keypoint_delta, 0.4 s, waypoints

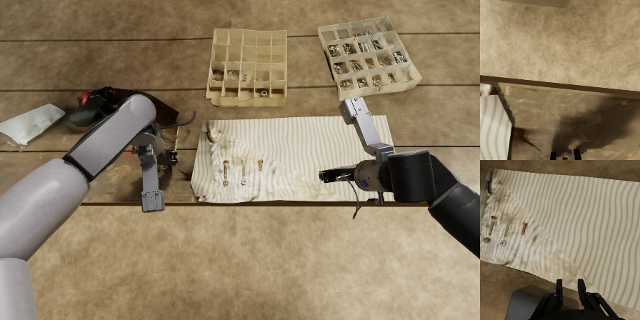R 181 747 347, -28 87 40, 95 20 24, 20. L -212 852 420, -2 99 13, -99 0 -13, 23. Camera 858, -2 89 46, 100 2 0

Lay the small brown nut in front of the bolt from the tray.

R500500500505501501496499499 L499504501515500499486500496
